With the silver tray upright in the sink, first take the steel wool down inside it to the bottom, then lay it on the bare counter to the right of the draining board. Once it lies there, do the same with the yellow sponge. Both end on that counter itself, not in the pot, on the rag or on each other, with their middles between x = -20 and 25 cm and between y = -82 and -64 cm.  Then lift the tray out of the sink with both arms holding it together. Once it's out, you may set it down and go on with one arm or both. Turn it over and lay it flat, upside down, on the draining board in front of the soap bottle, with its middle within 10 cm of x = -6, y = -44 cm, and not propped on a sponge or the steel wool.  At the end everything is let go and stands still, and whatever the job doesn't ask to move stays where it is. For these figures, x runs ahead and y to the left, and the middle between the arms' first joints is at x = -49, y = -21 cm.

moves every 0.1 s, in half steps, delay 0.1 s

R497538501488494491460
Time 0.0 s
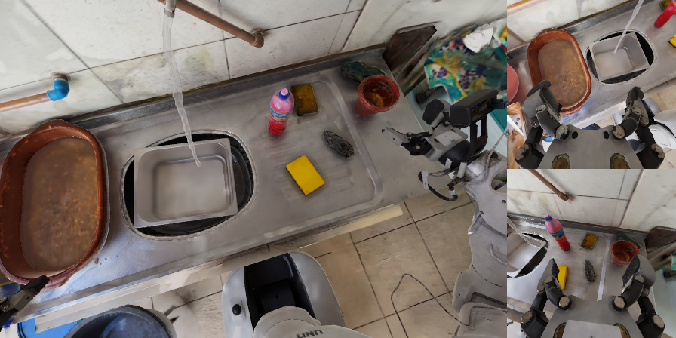C574 R582608313452528583587502550121e638644210 L397602238510559580599501486121e411615128

R494576504477488481460
R493600506469484475472
R492604505467484475491
R493602506468484473500
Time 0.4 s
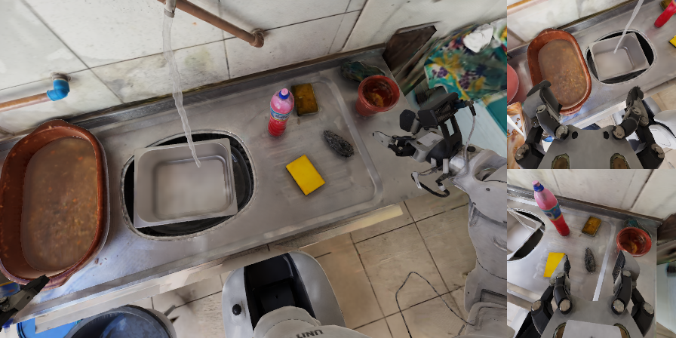C574 R581626314450551570581500558081e642637213 L397602238510559580599501486121e411615128

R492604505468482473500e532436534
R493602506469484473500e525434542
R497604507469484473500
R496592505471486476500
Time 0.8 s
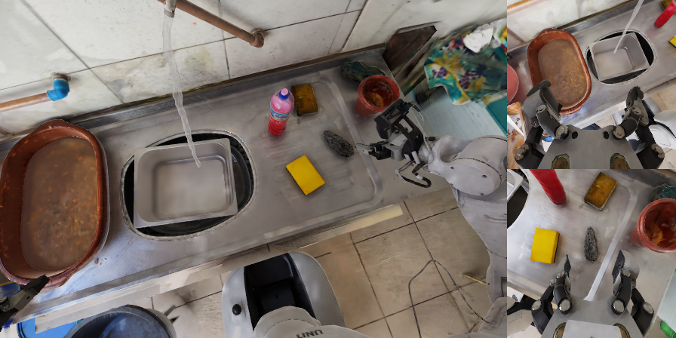C574 R579646315454572552574499567081e646628219 L397602238510559580599501486121e411615128

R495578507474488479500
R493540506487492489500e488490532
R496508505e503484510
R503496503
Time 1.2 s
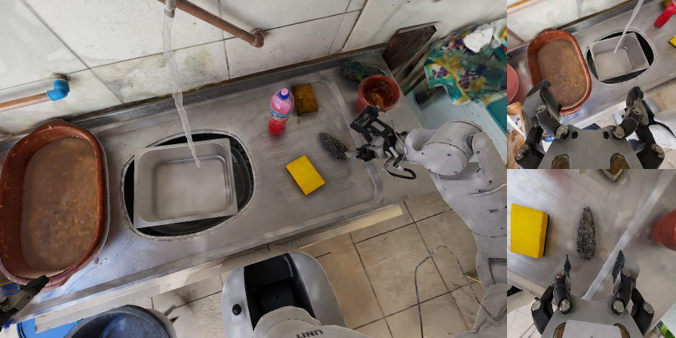C574 R578659315460584537569501573081e642627227 L397602238510559580599501486121e411615128

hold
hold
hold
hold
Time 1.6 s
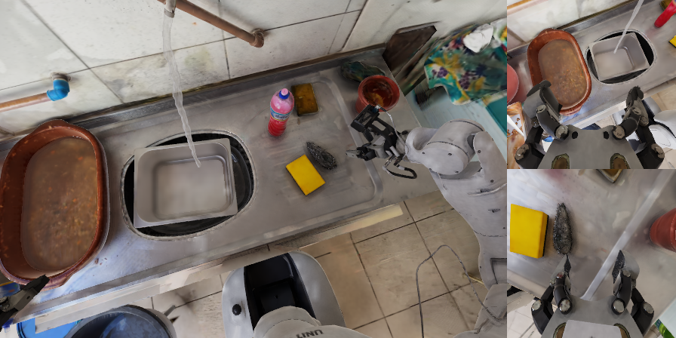C574 R578658316460584537569500573081e643626228 L397602238510559580599501486121e411615128

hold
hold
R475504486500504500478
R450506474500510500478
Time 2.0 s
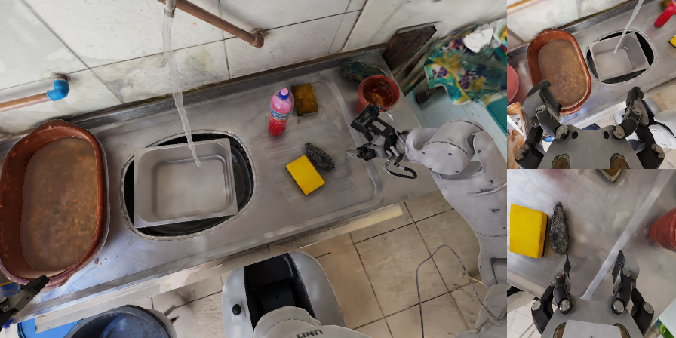C574 R577658315461584539571500571073e642626228 L397602238510559580599501486121e411615128

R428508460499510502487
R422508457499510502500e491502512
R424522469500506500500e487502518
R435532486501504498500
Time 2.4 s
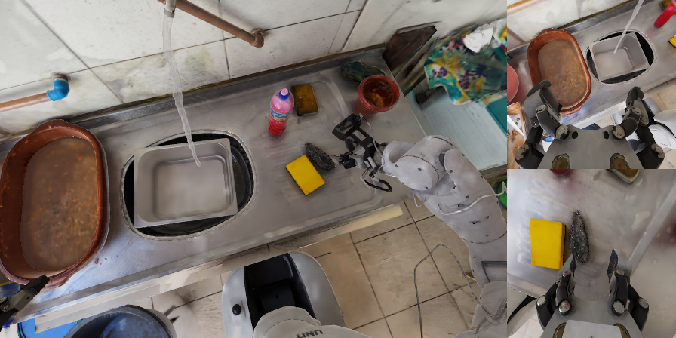C574 R565660309464584541576501565060e640629229 L397602238510559580599501486121e411615128

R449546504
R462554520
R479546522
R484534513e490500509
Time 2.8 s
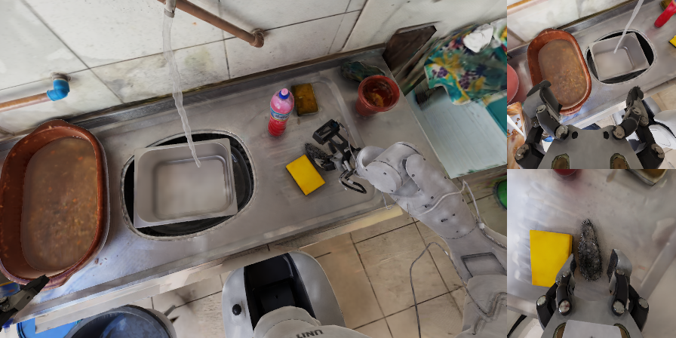C574 R556670311465584542577501563060e634633233 L397602238510559580599501486121e411615128

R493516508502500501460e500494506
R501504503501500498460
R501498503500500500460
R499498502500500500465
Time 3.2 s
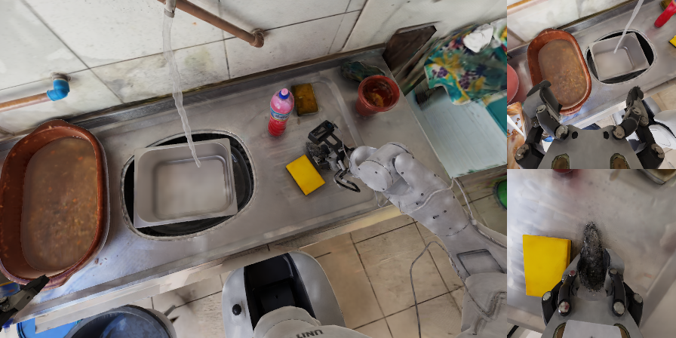C574 R554673312465584542577501564036e633633234 L397602238510559580599501486121e411615128

R500500500500500500465
R498498499502500501465
R504476495
R511454489
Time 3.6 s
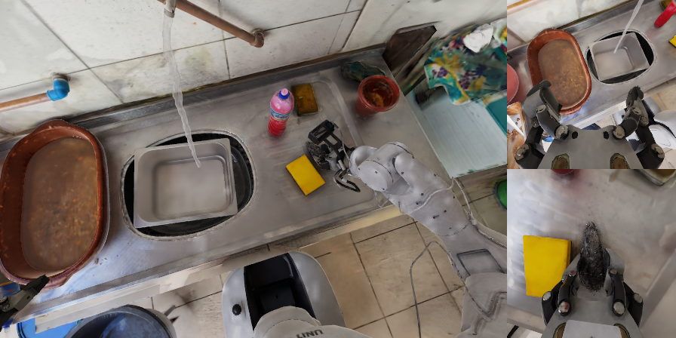C574 R554672311465584541577501564036e634632234 L397602238510559580599501486121e411615128

R511444489
R510448491
R506470496e513476505
R502488501e509482505
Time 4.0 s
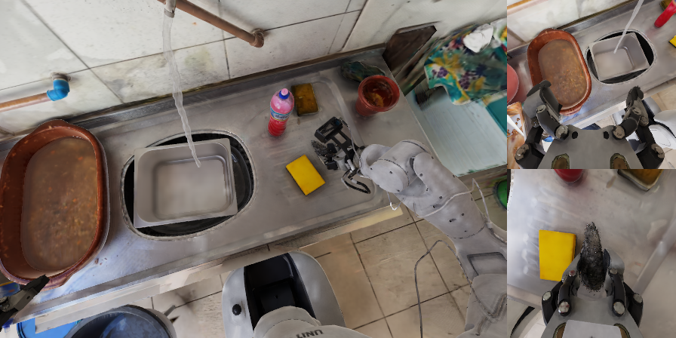C574 R556663309465584542577501564036e636629234 L397602238510559580599501486121e411615128

hold
hold
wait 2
R465488502500490500490
R428478503500478500490
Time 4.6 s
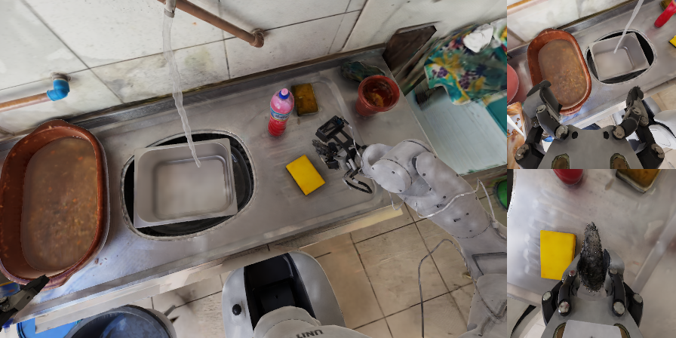C574 R555662309464584542576501564036e635628235 L397602238510559580599501486121e411615128

R392474497499474502490
R378476490500478500490e427498562
R369484478502482501490e427492558
R371492472502488501490
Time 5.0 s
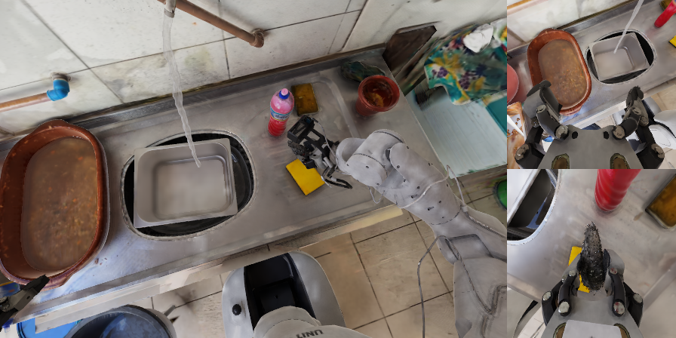C574 R531658307458584535564501576036e620630246 L397602238510559580599501486121e411615128

R371498468500490500490
R370500465500490500490
R369500467500492500490e409482538
R371502468500492500490e407474535
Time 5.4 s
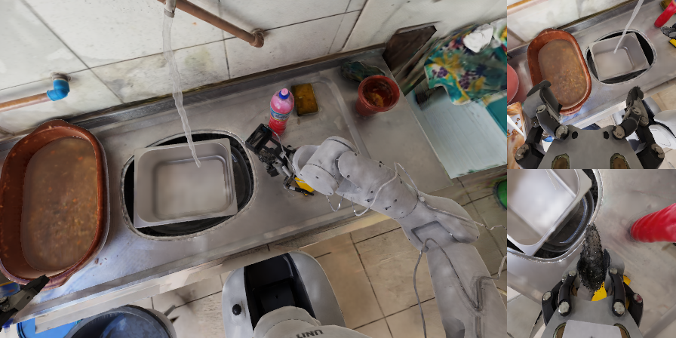C574 R504658300455584532560502580036e602629254 L397602238510559580599501486121e411615128

R373500473503492499490
R372500471
R370502470500494500490
R370504470500494500490
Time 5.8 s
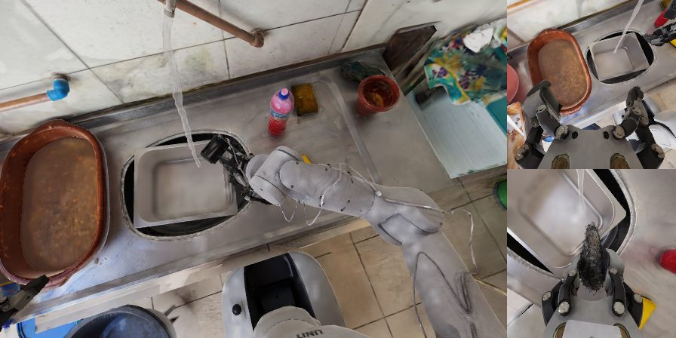C574 R478658295454583531557501582036e581626257 L397602238510559580599501486121e411615128

R377524475500496500490e391474488
R381542476500496500490e393480476
R409576487
R427602489499498497490
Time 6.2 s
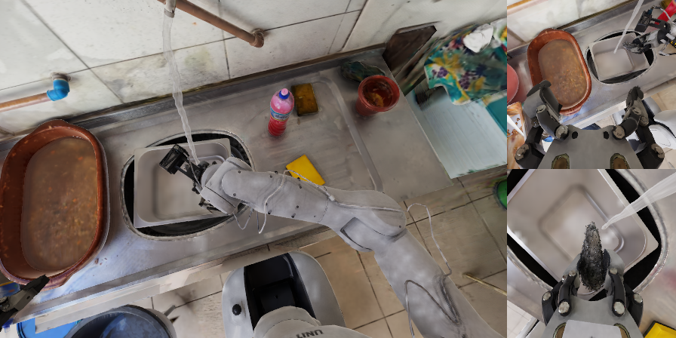C574 R454666291452582530554501584036e561624253 L397602238510559580599501486121e411615128

R458624497
R475626499
R489604500
R493578497
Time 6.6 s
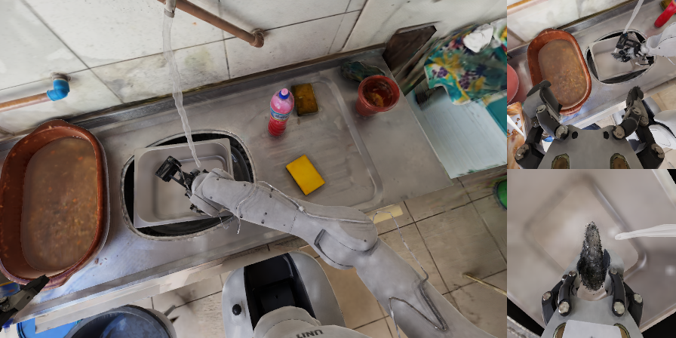C574 R447689291453583529554501584036e550627245 L397602238510559580599501486121e411615128

R496550499
R501538496
R500522496
R500510496
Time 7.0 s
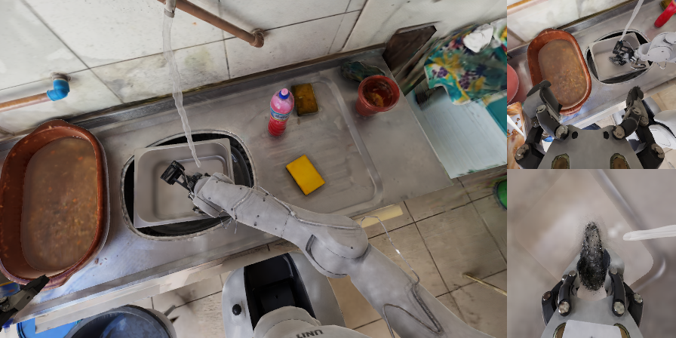C574 R447696291454584529554501584036e547628242 L397602238510559580599501486121e411615128

R499504497
R501504498
hold
hold
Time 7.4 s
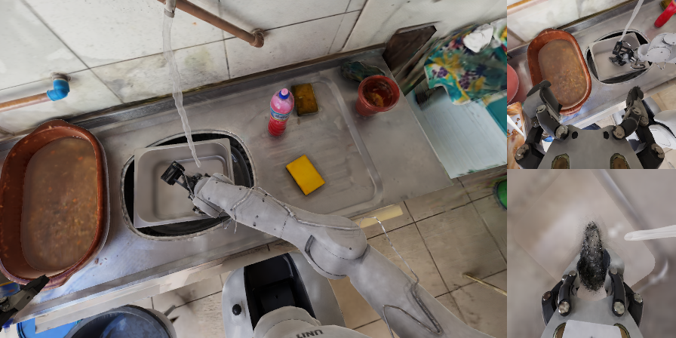C574 R447696291454584529554501584036e548628243 L397602238510559580599501486121e411615128

R506464496
R511428494
R511388498
R516370498
R535368503
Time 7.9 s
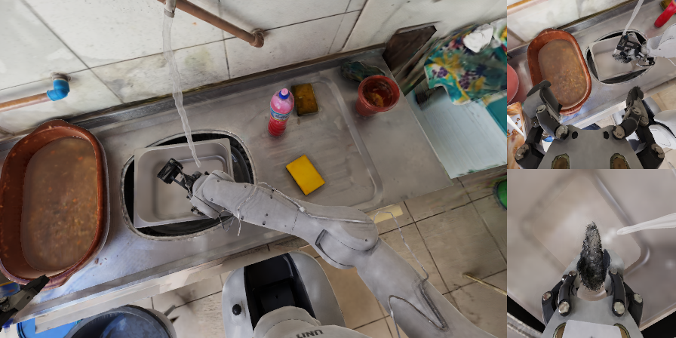C574 R450678289455585528554501584036e555626249 L397602238510559580599501486121e411615128

R554374505503502503490
R587408514501508503490
R606434515501510503490
R625468520502512501490
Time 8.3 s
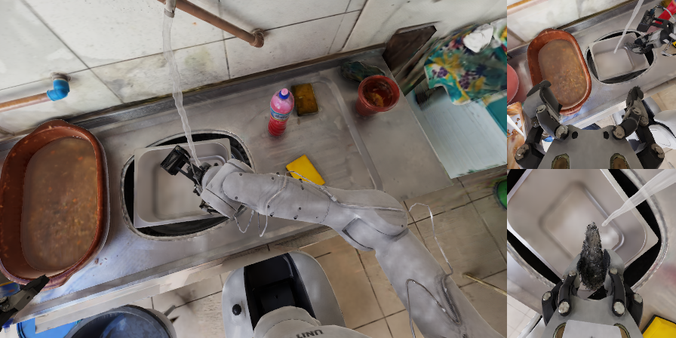C574 R467659291456584531559501581036e571623256 L397602238510559580599501486121e411615128

R628484519502512501490
R631498520500514500490
R631500520500514500490e622490499
R631500520500514500490e622482493
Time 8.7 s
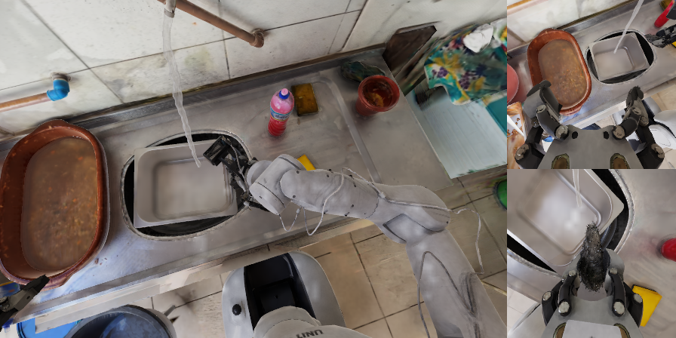C574 R493658294458584535566502575036e594624258 L397602238510559580599501486121e411615128

R634496525503516499490
R631496526502518501490
R631500526500518500490
R630500528500520500490
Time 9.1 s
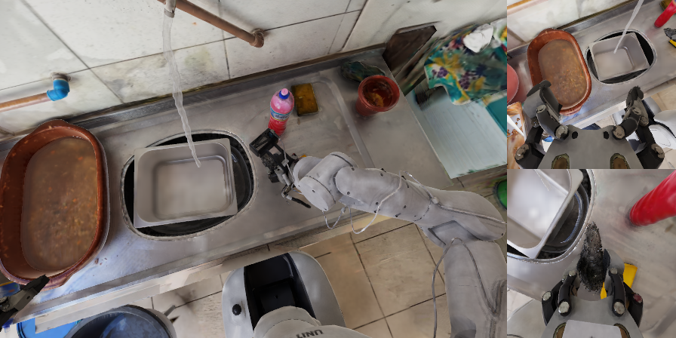C574 R517658299463584540573501568036e615622254 L397602238510559580599501486121e411615128

R632498531500520500490
R632500531500522500490e589470446
R631500533500524500490e582466443
R633498533501524498490
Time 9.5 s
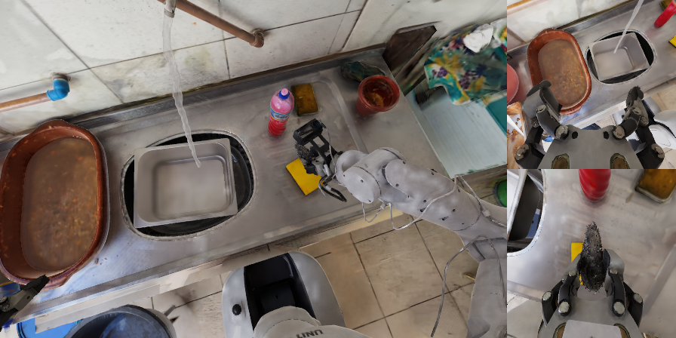C574 R544658305469584545583501556036e633617244 L397602238510559580599501486121e411615128

R633498533500524500490
R631498533500524500490
R633500533501524498490
R634500536501528498490
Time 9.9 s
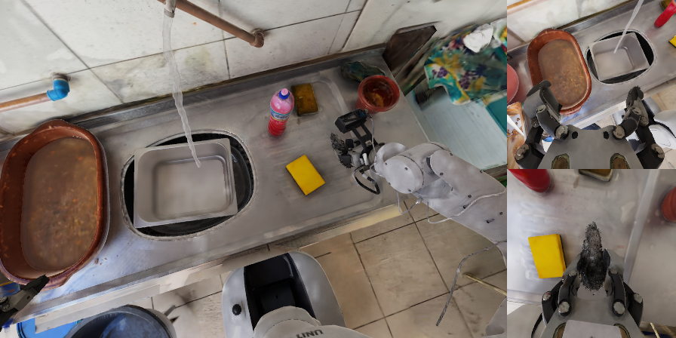C574 R574658313477584550592501540036e647610231 L397602238510559580599501486121e411615128

R635500539500532500490
R629500545500538500490
R627502548501544498490
R612502549500548500490
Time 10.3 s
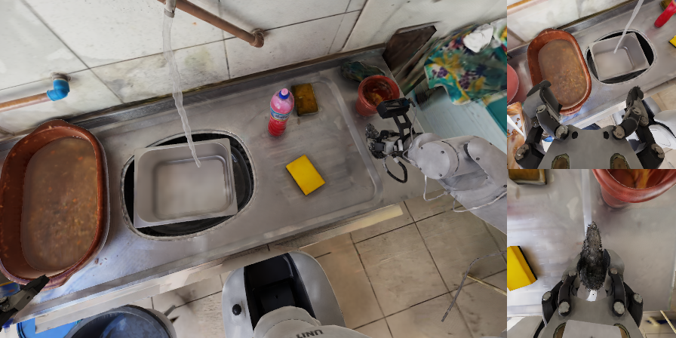C574 R597658321490584553598501518036e651605225 L397602238510559580599501486121e411615128

R602500547500550500490
R588504549502548501490
R581508550502548501490e476536529
R561534542500536500490e474544529
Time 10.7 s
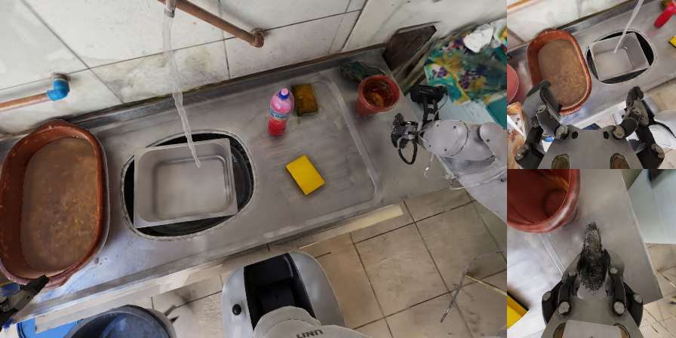C574 R621659332513583554597500477036e649608228 L397602238510559580599501486121e411615128

R541564533499524502490
R522562515497512501490
R507544503
R500520500500502500530
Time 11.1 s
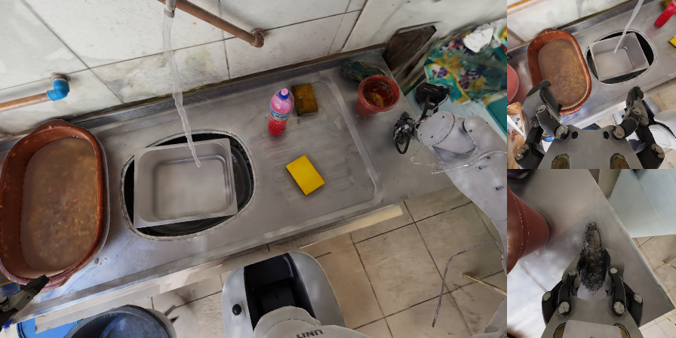C574 R626669336518584552594500467036e646614231 L397602238510559580599501486121e411615128

R500506500500502500530
R497500501500500500525
R499500502500500500507
hold
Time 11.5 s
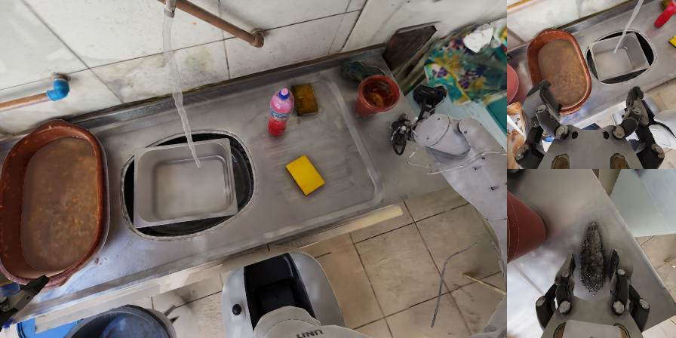C574 R626671336518584551594500466064e645615231 L397602238510559580599501486121e411615128

hold
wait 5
R493468491502498501540
R486438480500496500540
R452430463502486501536
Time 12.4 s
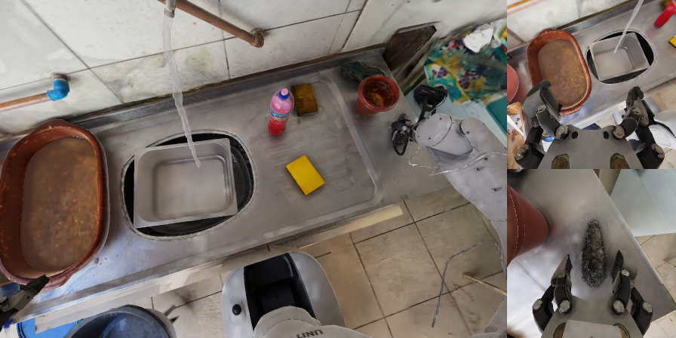C574 R625665334517584551595500467096e647613230 L397602238510559580599501486121e411615128

R419442448502476501518
R396474435500466500507
R390494435500462500500
R386504433500462500500
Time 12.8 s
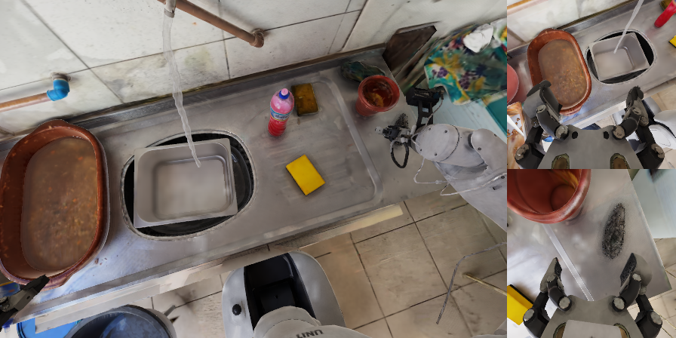C574 R605658322505584554599501488113e650609227 L397602238510559580599501486121e411615128

R388504434500464500500
R387506431500462500500e495522502
R385506431500462500500e488530508
R383510430497462501500
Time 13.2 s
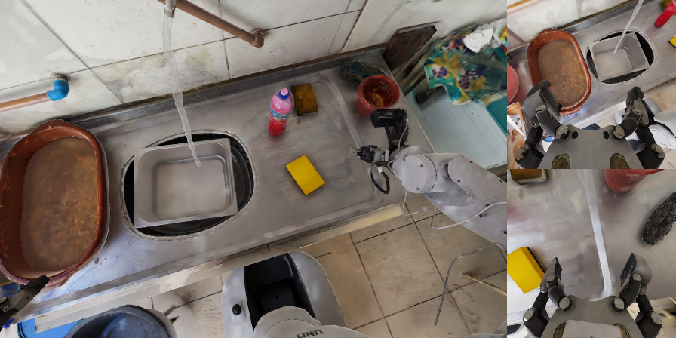C574 R582658309491583554599501515113e649611227 L397602238510559580599501486121e411615128

R384506432498462499500
R384502434500462500500
R382502434501462503500
R391502437499466502500
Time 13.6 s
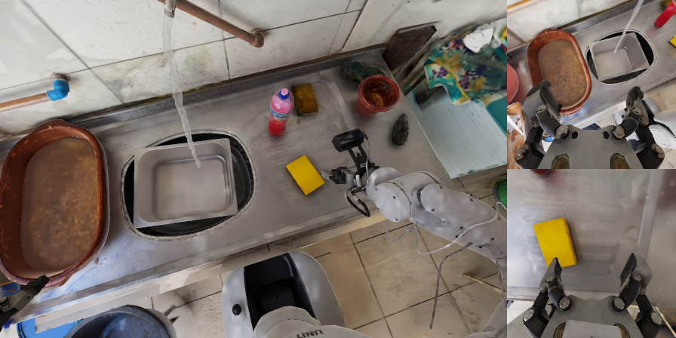C574 R558659295477584550591501541113e644617232 L397602238510559580599501486121e411615128

R401502441500468500500
R442500467502482501500
R481500488500494500500
hold
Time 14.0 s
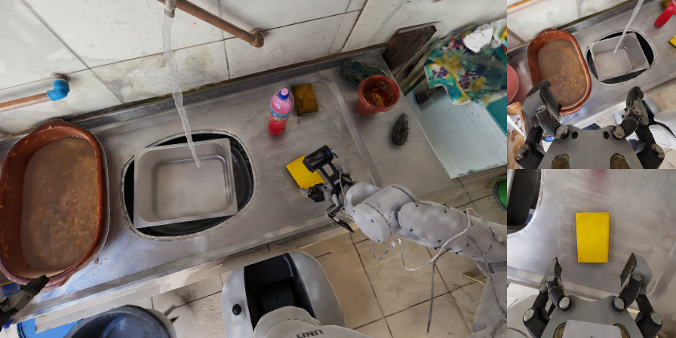C574 R546660288471584546585500553113e638622237 L397602238510559580599501486121e411615128

hold
hold
hold
R494522511
R487542523
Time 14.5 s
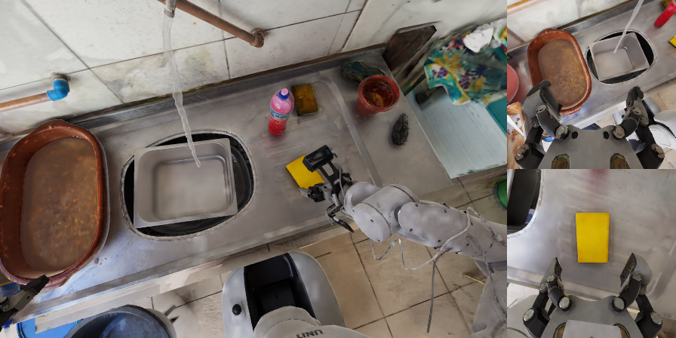C574 R545661289470583547585500553113e637623237 L397602238510559580599501486121e411615128

R484556524
R484558524
R489546517
R491534512
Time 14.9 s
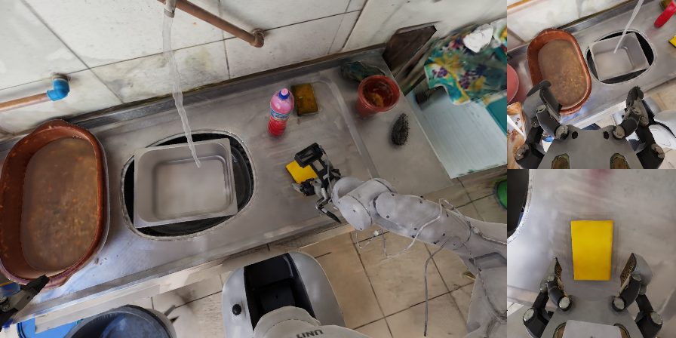C574 R543670294471583547585500553113e635626238 L397602238510559580599501486121e411615128

R495518507499498502460
R497508501499498502460
R502502501498500499460
R502500501500500500460
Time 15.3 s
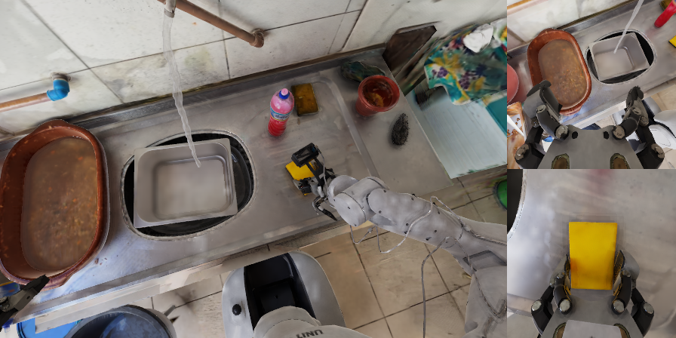C574 R542673295470584546584501554071e633628238 L397602238510559580599501486121e411615128

R502500501500502500460
R503500499500502500460
R501500498500500500460
R500500500500500500460
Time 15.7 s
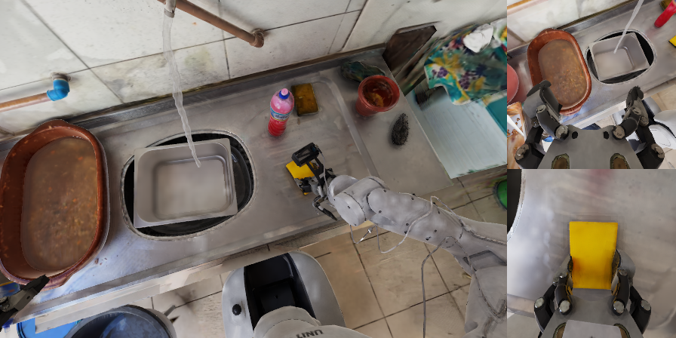C574 R542673295470584546584501554070e634627238 L397602238510559580599501486121e411615128

R505476493
R509452486
R508442490
R505448491
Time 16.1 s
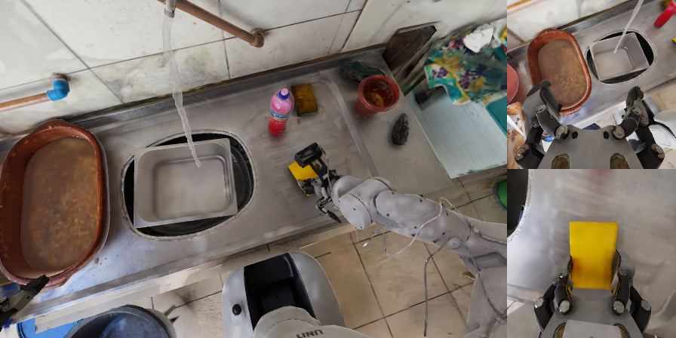C574 R543668293470584545584501554070e635626238 L397602238510559580599501486121e411615128

R503470497
R499488502
hold
hold
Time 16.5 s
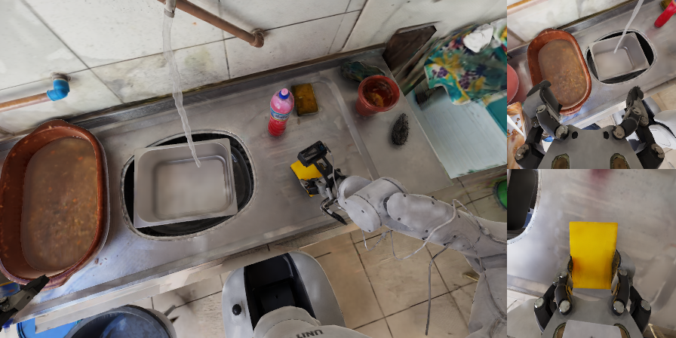C574 R544663292470584546585501553070e633624240 L397602238510559580599501486121e411615128

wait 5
R464492510500488500490
R429486522500478500490
R395482528500474500490
R378482528500472500490
R368482520502472501490e399490562
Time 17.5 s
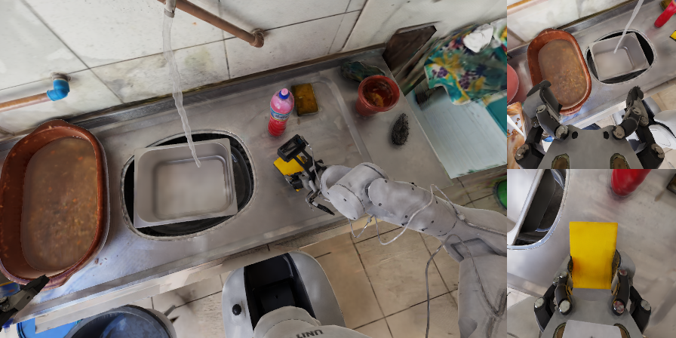C574 R528661296463584540575501566070e623626247 L397602238510559580599501486121e411615128

R368486516502476501490e398480555
R367488505500478500490
R367492496500482500490
R368496488500488500490
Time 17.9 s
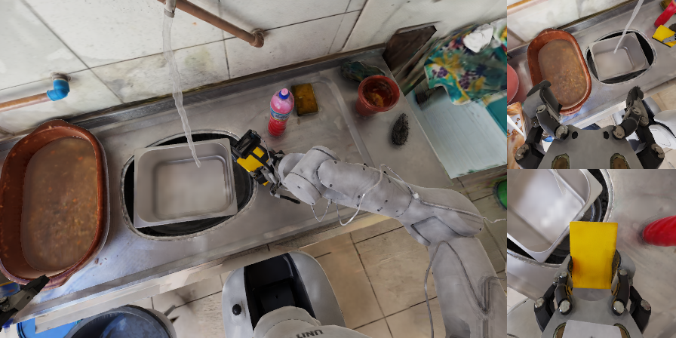C574 R497658298456584533561501579070e598624257 L397602238510559580599501486121e411615128

R368500482500490500490
R368502475500492500490
R369504474500494500490e384472496
R374522476500494500490e387478483
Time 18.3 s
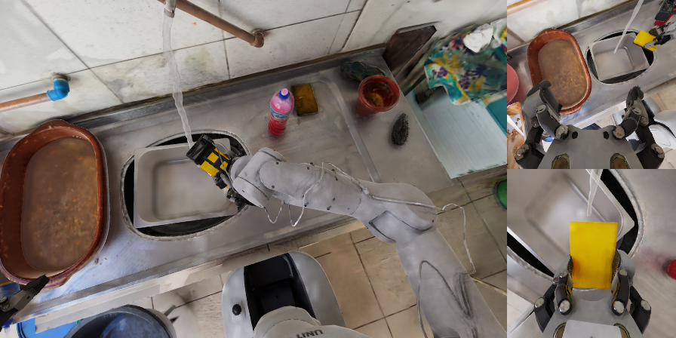C574 R469658293454583530557502582070e574622258 L397602238510559580599501486121e411615128

R383540481501494498490
R405578485
R426606491498498499490
R458628499
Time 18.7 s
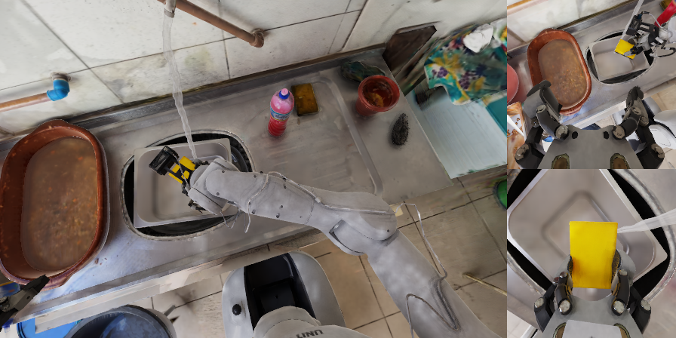C574 R448671291452583529554501584070e555621251 L397602238510559580599501486121e411615128

R474630501
R489606500
R494582498
R496554499
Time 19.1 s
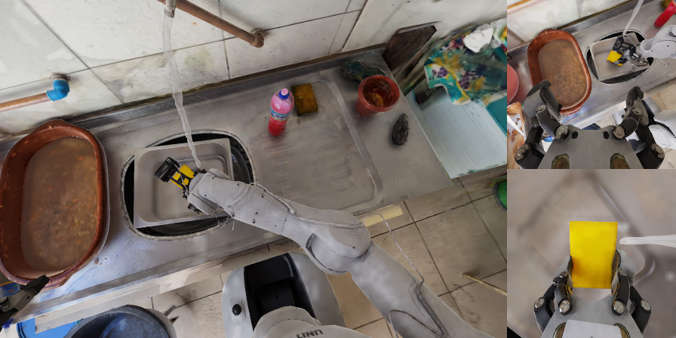C574 R444692292452583529554502584070e545625243 L397602238510559580599501486121e411615128

R501540496
R501520498
R503510499
R501506498
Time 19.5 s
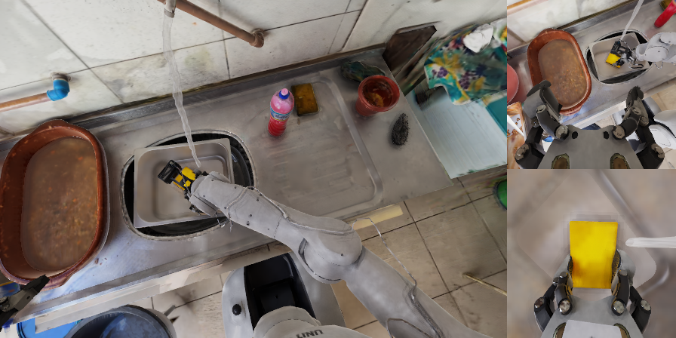C574 R444696292453583529554501584070e542625240 L397602238510559580599501486121e411615128

R501504498
R503504499
R501504498
R501504498
hold
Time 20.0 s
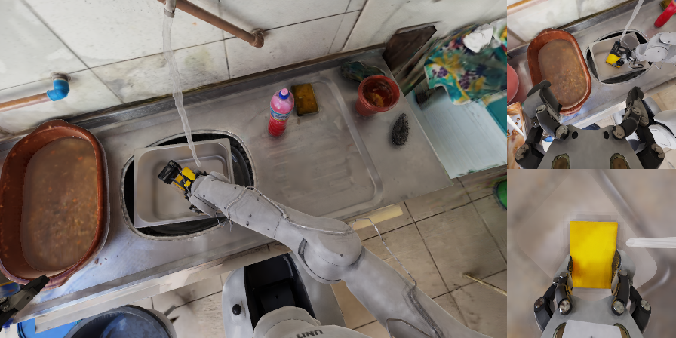C574 R444697292453583529554502584070e543625241 L397602238510559580599501486121e411615128

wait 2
R507466498
R512430496
R511390498
R510370497
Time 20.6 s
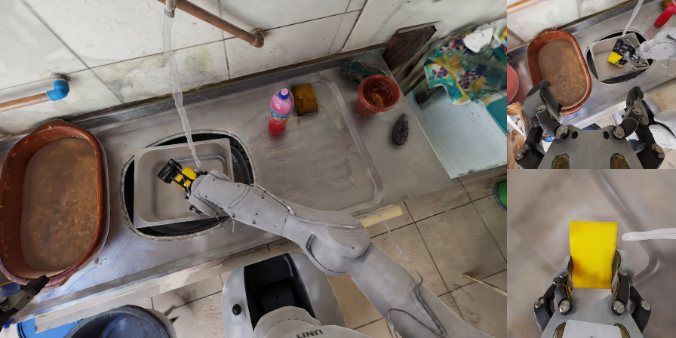C574 R447686290455585528555502584070e549624246 L397602238510559580599501486121e411615128

R525366501
R542372501503502503490
R575398505504506501490
R597420505503506503490
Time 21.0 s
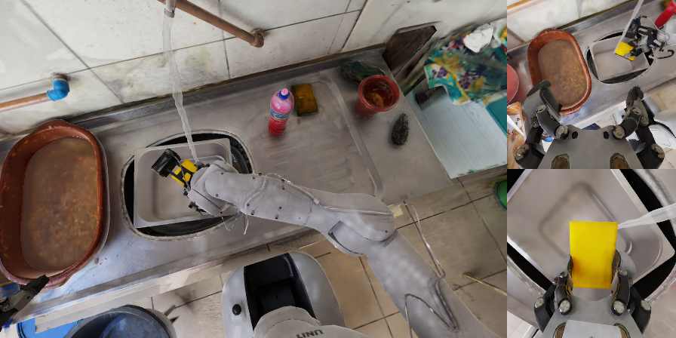C574 R455665290455585529556501583070e560620254 L397602238510559580599501486121e411615128

R615456507503510503490
R621476508503510503490
R625492505502510501490
R626494507500512500490
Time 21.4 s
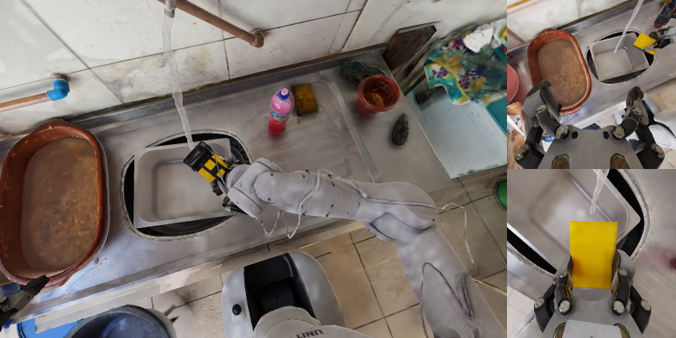C574 R482658291457584534563501578070e585621259 L397602238510559580599501486121e411615128

R625494509500512500490
R626494512502514501490e619486485
R627496514502516501490e618482477
R628494519502516501490
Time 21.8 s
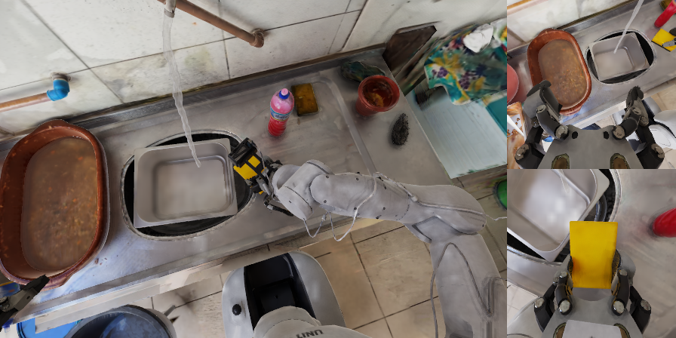C574 R508658293461584538570501571070e608621256 L397602238510559580599501486121e411615128

R627494521501516503490
R626496522502518501490
R627496527500520500490
R624496528500520500490
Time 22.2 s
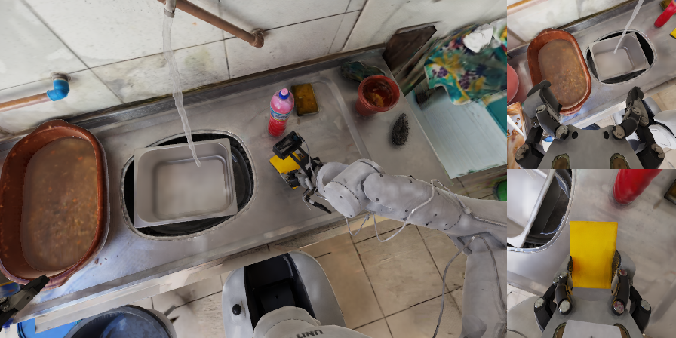C574 R534658297466584542579501562070e629617247 L397602238510559580599501486121e411615128

R625496532502522501490
R625496531502524501490
R626496533503524499490
R626496533503522499490
